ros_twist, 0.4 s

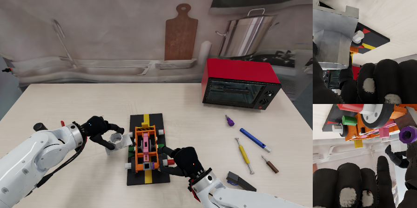R 358 -22 121, 7 89 -45, -95 -7 -30, 35, tips -12 -131 195, -3 -180 191, -4 -127 90, 6 -125 86, 10 -127 69. L 446 163 113, -17 -47 -86, 94 -33 0, 44, tips -36 129 192, -29 182 186, -11 134 94, -1 132 79, 10 126 67. Camera 93 -15 699, 68 1 -73, 0 -100 -2

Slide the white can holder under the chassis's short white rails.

right_twist: {linear: {x: -0.029, y: 0.044, z: -0.010}, angular: {x: -0.07, y: -0.19, z: -0.01}}
right_gripper: {position: 0.038}
right_thumb: {thumb_x: 0.000, thumb_y: 0.000, thumb_z: 0.000}
right_index: {index_x: 0.000, index_y: 0.000, index_z: 0.000}
right_middle: {middle_x: 0.000, middle_y: 0.000, middle_z: 0.000}
right_ring: {ring_x: 0.000, ring_y: 0.000, ring_z: 0.000}
right_little: {little_x: 0.000, little_y: 0.000, little_z: 0.000}
left_twist: {linear: {x: 0.032, y: -0.113, z: 0.016}, angular: {x: -0.01, y: -0.01, z: -0.35}}
left_gripper: {position: 0.000}
left_thumb: {thumb_x: 0.000, thumb_y: 0.000, thumb_z: 0.000}
left_index: {index_x: 0.000, index_y: 0.000, index_z: 0.000}
left_middle: {middle_x: 0.000, middle_y: 0.000, middle_z: 0.000}
left_ring: {ring_x: 0.000, ring_y: 0.000, ring_z: 0.000}
left_little: {little_x: 0.000, little_y: 0.000, little_z: 0.000}
